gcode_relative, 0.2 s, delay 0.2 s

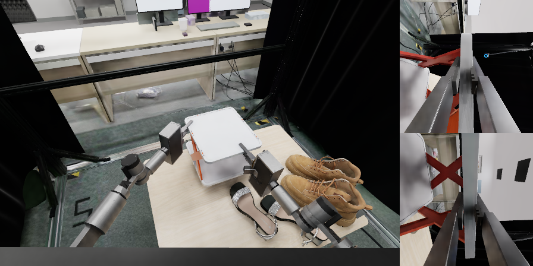R 608 -160 216, 90 43 -1, 1 0 100, 11. L 738 40 215, 86 -50 -1, 1 0 100, 11. Base. Camera 142 2 779, 69 0 -72, 0 -100 1

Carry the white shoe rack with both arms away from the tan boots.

T1 G91 G1 X0.0 Y0.0 Z0.0 A0.0 B0.0 C0.0 S0.0
T2 G91 G1 X0.0 Y0.0 Z0.0 A0.0 B-0.1 C0.0 S0.0
M100 (base) -1.1 1.7 0.0
